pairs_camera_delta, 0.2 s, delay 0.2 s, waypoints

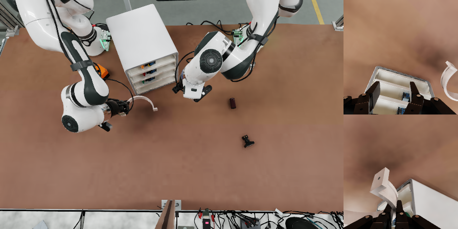R -236 -59 969, 34 -24 91, -86 -48 19, 9. L 41 -135 882, -21 7 97, -74 64 -21, 51. Camera 1049, -2 -33 -94

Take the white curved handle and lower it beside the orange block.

R: position x=-80 y=-3 z=+9 rotation rx=-0.2 ry=-0.6 rz=-0.7 grip=-8 | L: position x=+37 y=-8 z=-7 rotation rx=+1.4 ry=-0.4 rz=+1.2 grip=+1
